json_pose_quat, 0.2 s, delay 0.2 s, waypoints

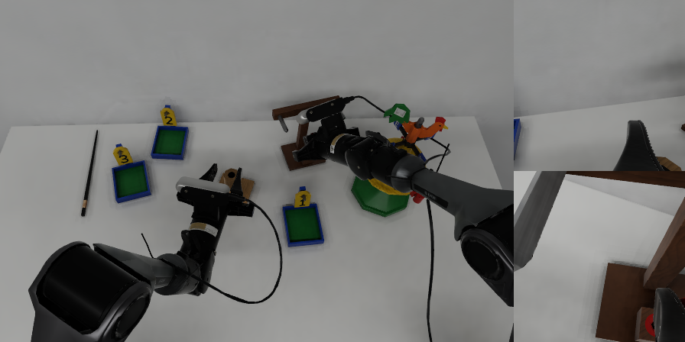R 509 -73 94, 66 29 -69, 40 -92 0, 12. L 409 110 131, 95 -27 -13, -28 -96 0, 44. Camera 18 67 782, 52 -2 -86, -4 -100 0
{"right": {"position": [0.509, -0.073, 0.094], "rotation": [0.081, -0.901, -0.186, -0.384], "gripper": 0.012}, "left": {"position": [0.409, 0.110, 0.131], "rotation": [0.092, 0.744, -0.105, 0.654], "gripper": 0.044}}

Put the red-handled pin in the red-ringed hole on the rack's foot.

{"right": {"position": [0.509, -0.073, 0.092], "gripper": 0.000}, "left": {"position": [0.409, 0.109, 0.131], "rotation": [0.092, 0.745, -0.109, 0.652]}}
